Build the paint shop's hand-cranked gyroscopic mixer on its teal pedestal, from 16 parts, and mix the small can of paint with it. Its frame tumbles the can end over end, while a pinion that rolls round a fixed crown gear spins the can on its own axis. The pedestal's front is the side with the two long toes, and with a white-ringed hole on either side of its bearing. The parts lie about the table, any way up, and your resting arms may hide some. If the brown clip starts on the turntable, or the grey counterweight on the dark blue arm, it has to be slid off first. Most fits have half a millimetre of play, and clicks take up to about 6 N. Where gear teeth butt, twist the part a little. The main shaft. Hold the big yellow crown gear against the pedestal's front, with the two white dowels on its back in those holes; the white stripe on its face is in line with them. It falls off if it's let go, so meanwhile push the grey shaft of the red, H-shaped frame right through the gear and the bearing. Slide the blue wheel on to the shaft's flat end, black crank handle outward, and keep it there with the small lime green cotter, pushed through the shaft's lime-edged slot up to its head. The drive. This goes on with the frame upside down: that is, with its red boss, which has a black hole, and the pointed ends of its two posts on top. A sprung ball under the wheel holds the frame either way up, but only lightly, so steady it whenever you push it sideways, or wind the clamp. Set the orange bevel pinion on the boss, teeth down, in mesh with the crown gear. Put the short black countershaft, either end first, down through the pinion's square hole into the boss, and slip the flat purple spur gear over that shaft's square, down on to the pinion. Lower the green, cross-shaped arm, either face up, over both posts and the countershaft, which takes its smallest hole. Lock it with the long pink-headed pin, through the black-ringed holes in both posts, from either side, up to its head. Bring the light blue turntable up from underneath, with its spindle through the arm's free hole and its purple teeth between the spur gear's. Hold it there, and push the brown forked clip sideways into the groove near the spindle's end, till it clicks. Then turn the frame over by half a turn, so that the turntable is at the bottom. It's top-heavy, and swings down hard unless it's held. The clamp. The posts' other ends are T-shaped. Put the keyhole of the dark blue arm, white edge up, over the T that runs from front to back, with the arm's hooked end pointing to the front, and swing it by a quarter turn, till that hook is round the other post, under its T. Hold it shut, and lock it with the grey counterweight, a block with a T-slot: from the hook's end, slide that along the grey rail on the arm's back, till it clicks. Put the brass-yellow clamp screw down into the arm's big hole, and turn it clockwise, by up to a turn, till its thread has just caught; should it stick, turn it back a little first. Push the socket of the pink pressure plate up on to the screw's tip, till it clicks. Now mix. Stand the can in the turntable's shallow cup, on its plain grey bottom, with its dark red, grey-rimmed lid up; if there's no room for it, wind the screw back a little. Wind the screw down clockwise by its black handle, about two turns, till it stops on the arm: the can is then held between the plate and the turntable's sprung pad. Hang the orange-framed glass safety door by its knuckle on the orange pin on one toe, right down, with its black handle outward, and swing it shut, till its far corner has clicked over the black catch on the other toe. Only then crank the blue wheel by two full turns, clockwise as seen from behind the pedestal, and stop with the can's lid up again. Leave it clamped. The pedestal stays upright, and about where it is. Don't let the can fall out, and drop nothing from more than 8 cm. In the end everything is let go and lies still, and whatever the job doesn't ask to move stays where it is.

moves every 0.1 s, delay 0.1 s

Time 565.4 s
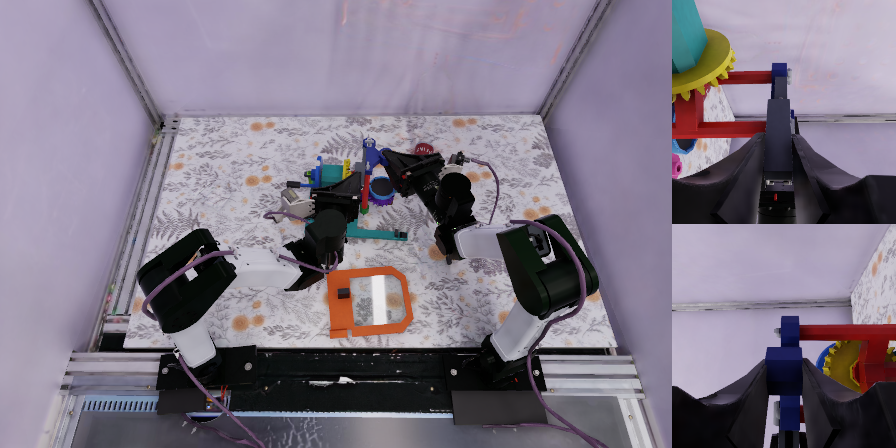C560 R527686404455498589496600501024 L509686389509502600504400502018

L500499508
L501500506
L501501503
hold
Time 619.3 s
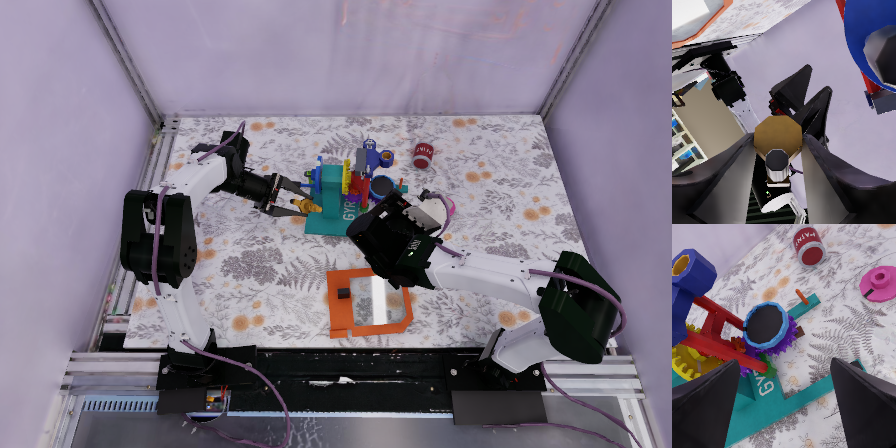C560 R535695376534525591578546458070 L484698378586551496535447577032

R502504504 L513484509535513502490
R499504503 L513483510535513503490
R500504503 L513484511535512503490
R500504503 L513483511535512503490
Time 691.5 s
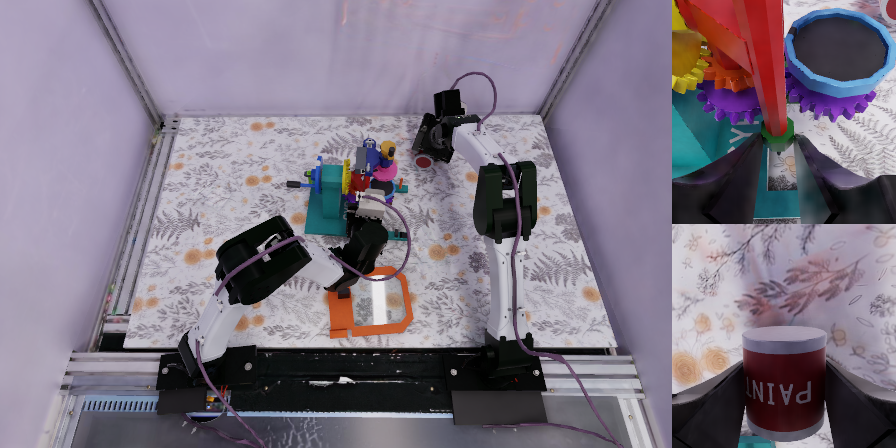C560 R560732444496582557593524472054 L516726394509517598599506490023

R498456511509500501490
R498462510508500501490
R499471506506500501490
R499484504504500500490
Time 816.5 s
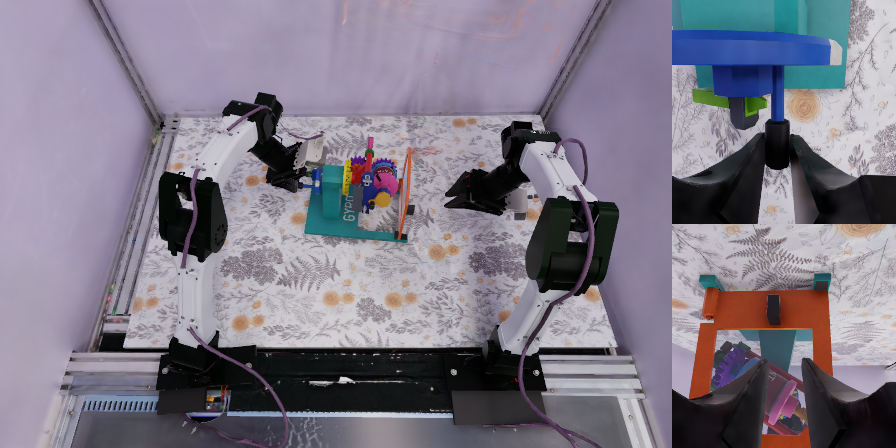C560 R565710387460591509485504401027 L474715402557582496488503401016

L505477544521499493490
L505477544521499493490
L505477544521499493490
L505477544521499493490
L505477544521499493490
L506477544520499493490
L500500500500500500490
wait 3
L500500506506500499490
L500501510512500499490
L500500516518499499490
L500500522523499498490
L500496530526499499490
L501493539529498499490
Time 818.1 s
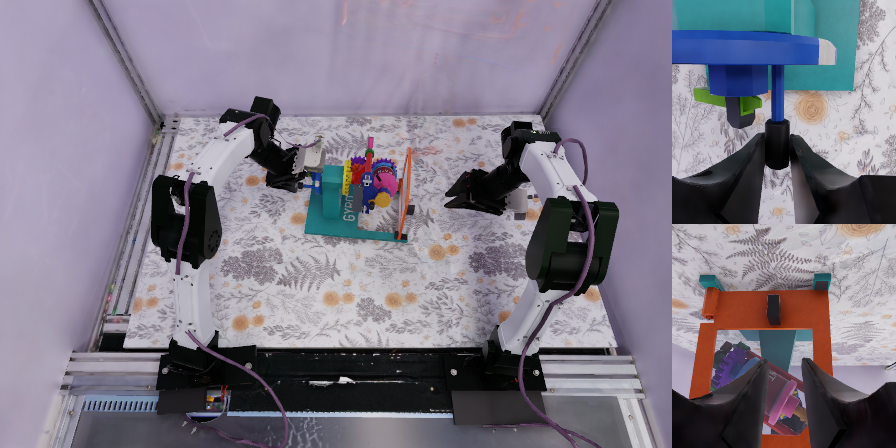C560 R565710387460591509485504401027 L474716403559580505488514402016

L502489543526498499490
L503486547524498499490
L503481546521499499490
L505478546519499498490
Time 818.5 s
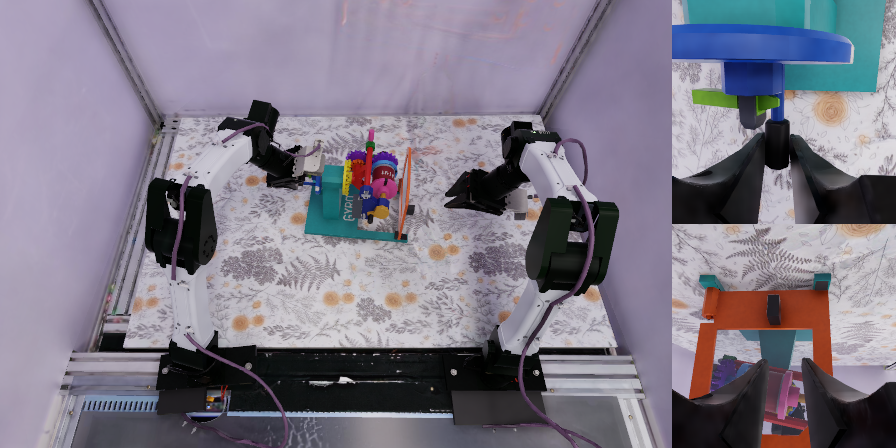C560 R565710387460591509485504401027 L474716406560579512489523403016

L505473545518499497490
L506470544517500497490
L506467539515500497490
L506467531512501496490
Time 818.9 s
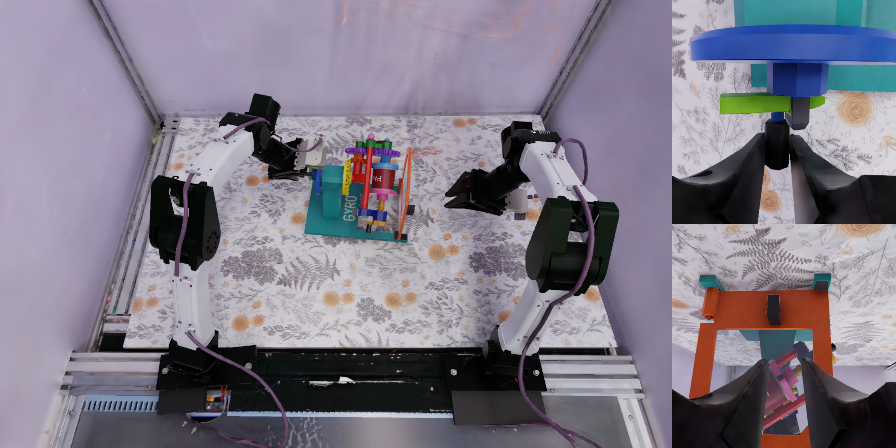C560 R565710387460591509485504401027 L475712414560578518489530405016

L505474520508501497490
L504486514504501498490
L503497513503500500490
L503501513502500500490
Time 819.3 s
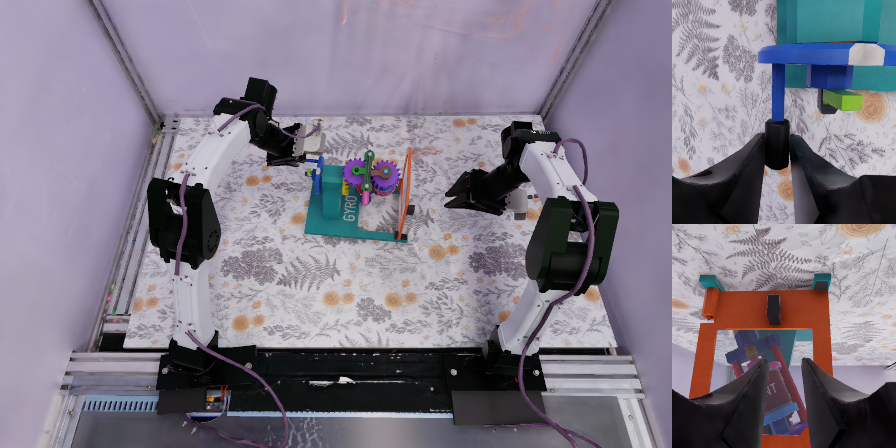C560 R565710387460591509485504401027 L476705414561577518489531406016

L503504511502500500490
L502506510501500500490
L502506510
L502506510
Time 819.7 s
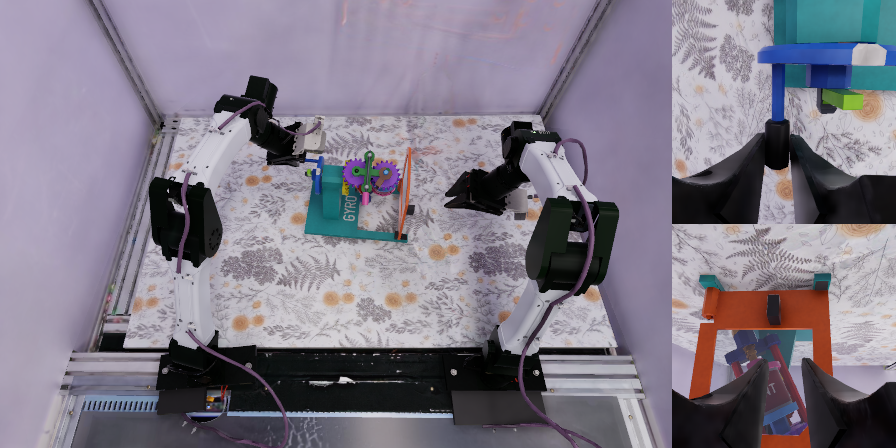C560 R565710387460591509485504401027 L476705414561577517489529405016

L502506510
L502506510
L502506510
L502505510
L502505510
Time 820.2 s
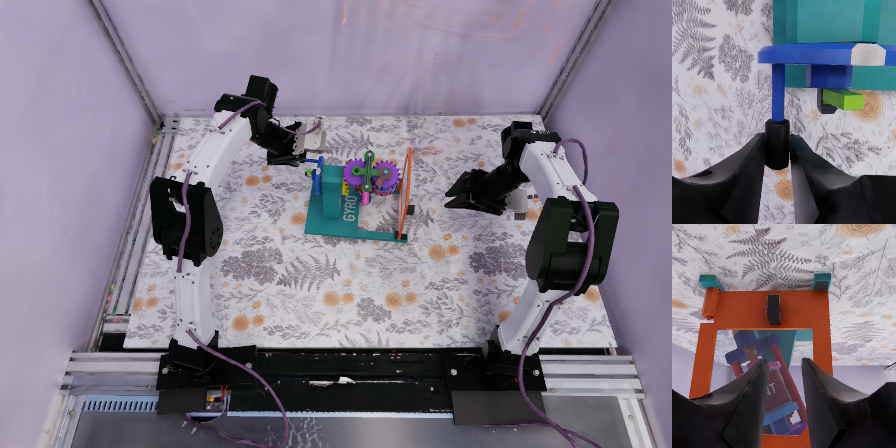C560 R565710387460591509485504401027 L476705414561578516489529405016

L502504509
L502504509503500500490
L502504509503500500490
L502504509503500500490
L502504509503500500490
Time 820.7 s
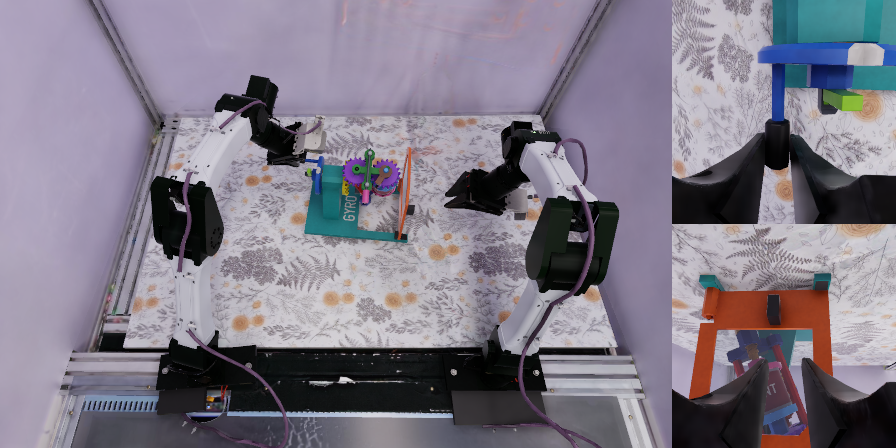C560 R565710387460591509485504401027 L476705414561578516488529405016

L502503508503500500490
L501502508503500500490
L502501508503500500490
L502501508503500500490
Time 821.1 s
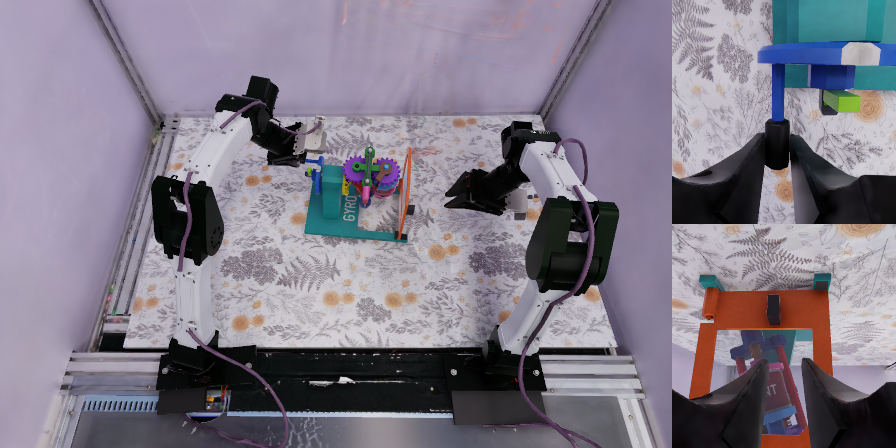C560 R565710387460591509485504401027 L476706415561578516488529405016

L502501508503500500490
L502501507503500500490
L502500507503499500490
L501500507503500500490
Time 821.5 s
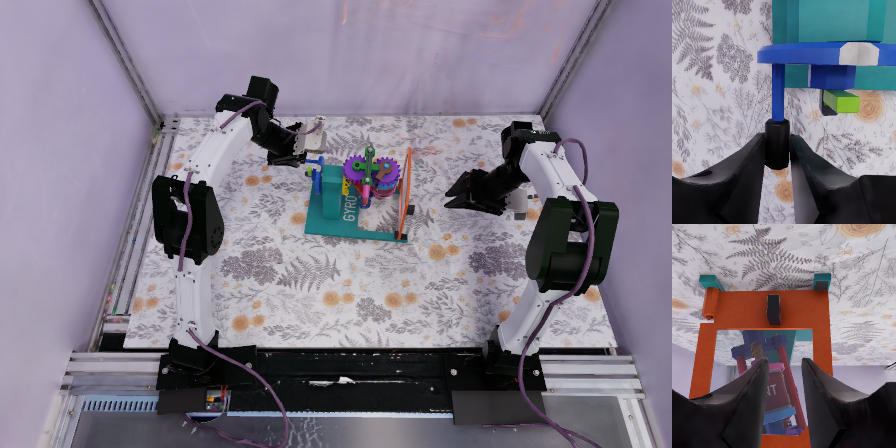C560 R565710387460591509485504401027 L476706415561578516488528405016

L501500507503500500490
L501500507503499500490
L502500507503499500490
L501497503502500500490
L500493499501500500490
L501489496500500500490
L501485493
L500483486498500500490
L499482480496500501490
L498484473495500501490
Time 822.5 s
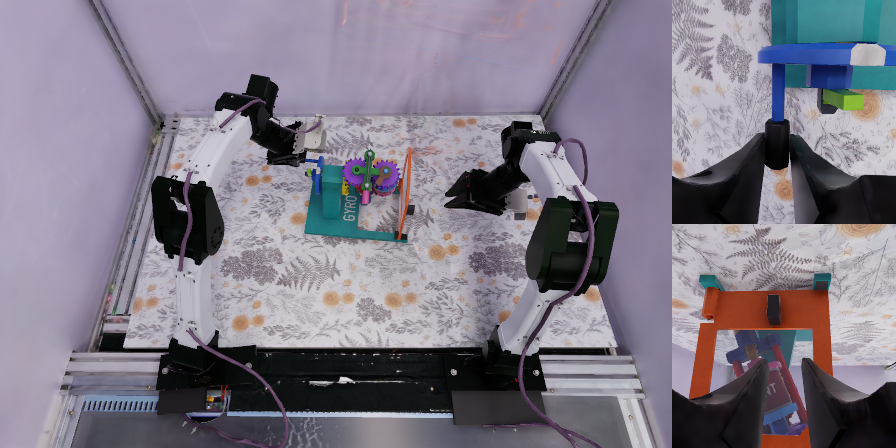C560 R565710387460591509485504401027 L476705414561578515488528405016

L497485466494500502490
L496489460493500502490
L494491454492500503490
L493496449491500504490
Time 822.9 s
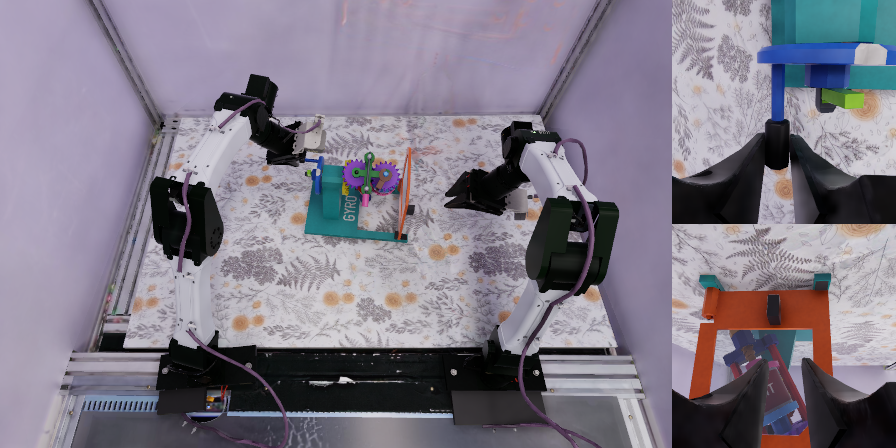C560 R565710387460591509485504401027 L476704414561577517488530405016

L492502444489500505490
L492510443487499505490
L490518443486499506490
L489525445484498507490
